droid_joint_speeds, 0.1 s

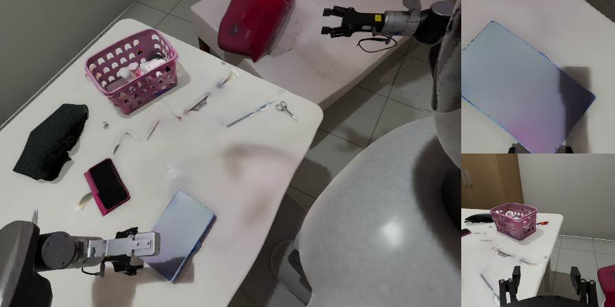R joints -22 30 51 -99 32 20 69, 375 -424 233, 83 54 -13, 54 -84 -8, 69. L joints -93 69 122 -92 -7 -22 -64, 316 333 39, -18 -25 -95, -79 62 -1, 69. Camera 135 179 725, 28 -27 -92, -70 -71 0

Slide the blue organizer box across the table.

[-0.11, 0.38, -0.47, 0.50, 0.79, -0.61, -0.08, 0.00, 0.03, 0.00, 0.01, -0.08, 0.02, 0.12, 0.04, 0.00]
